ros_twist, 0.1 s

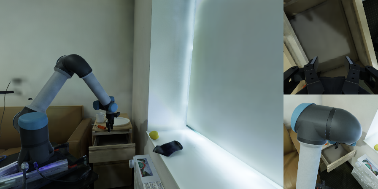R 587 120 229, 1 3 -100, -88 -48 -2, 55. Camera -204 -851 713, 78 61 -13, 61 -79 1

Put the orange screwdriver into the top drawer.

twist: {linear: {x: 0.016, y: 0.228, z: 0.108}, angular: {x: -0.02, y: 0.05, z: -0.52}}
gripper: {position: 0.055}
